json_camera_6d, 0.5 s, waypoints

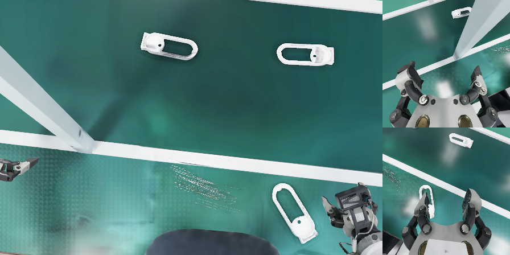R 367 160 1136, -22 -64 74, 94 -33 0, 86. L -413 41 1081, 38 -54 75, 88 45 -12, 121. Camera 1312, 0 -23 -97
{"right": {"position": [0.367, 0.160, 1.136], "rotation": [-0.241, -0.696, -0.677, 0.945, -0.328, 0.001], "gripper": 0.086}, "left": {"position": [-0.413, 0.041, 1.081], "rotation": [0.277, -0.712, -0.645, 0.883, 0.453, -0.121], "gripper": 0.121}}

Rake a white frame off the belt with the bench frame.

{"right": {"position": [0.349, 0.235, 1.165], "rotation": [-0.326, -0.677, -0.659, 0.903, -0.429, -0.006], "gripper": 0.085}, "left": {"position": [-0.413, 0.041, 1.081], "rotation": [0.277, -0.712, -0.645, 0.883, 0.453, -0.121], "gripper": 0.121}}
